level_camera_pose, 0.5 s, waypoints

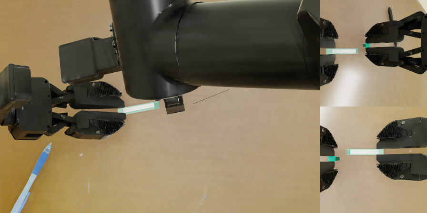R -131 825 243, -9 100 -1, -15 0 99, 9. L -221 830 218, 79 61 10, 12 0 -99, 10. Camera 846, -17 95 25, 98 18 0
R467706311491600499485500599009 L445708305579561510512500401010

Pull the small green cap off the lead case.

R467707316491600499485500599005 L445708305579561510512500401006
